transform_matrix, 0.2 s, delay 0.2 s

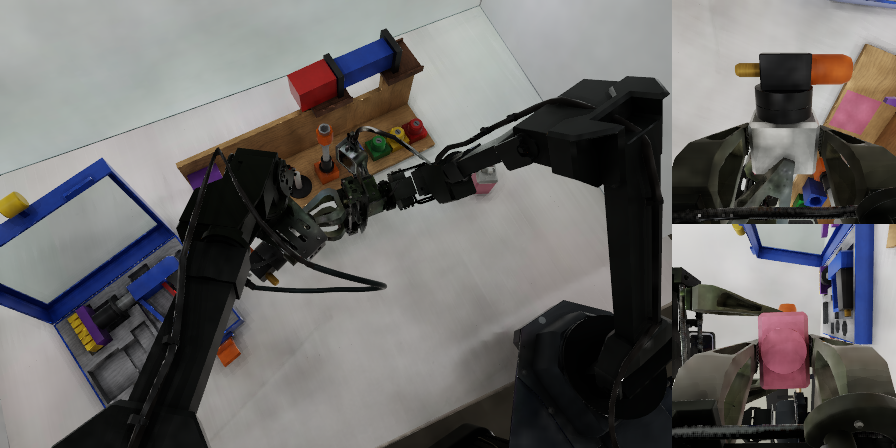R 379 -46 151, 18 98 -1, -3 0 -100, 38. L 371 -19 161, 0 -1 -100, 96 28 0, 58. Camera 153 15 763, 31 -17 -94, -51 -86 -1
right matrix: 0.984 -0.031 0.176 0.379 -0.176 -0.004 0.984 -0.046 -0.029 -1.000 -0.009 0.151; gripper: 0.038
left matrix: -0.280 0.960 0.003 0.371 0.960 0.280 -0.008 -0.019 -0.009 0.000 -1.000 0.161; gripper: 0.058

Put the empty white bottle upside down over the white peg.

right matrix: 0.984 -0.030 0.176 0.379 -0.176 -0.002 0.984 -0.046 -0.029 -1.000 -0.008 0.151; gripper: 0.000
left matrix: -0.280 0.960 0.003 0.370 0.960 0.280 -0.006 -0.018 -0.006 0.001 -1.000 0.161; gripper: 0.068
